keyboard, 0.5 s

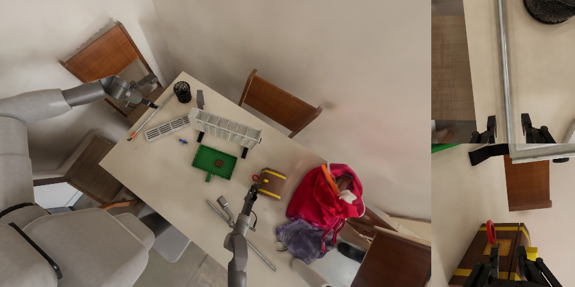R 182 796 8, 41 24 88, 19 -97 18, 22. L -340 809 445, 19 95 25, 80 0 -59, 30. Camera 871, 0 96 27, 100 0 0

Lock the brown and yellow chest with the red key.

R> a2 f8 k1 q1 l3 x1 L> x1
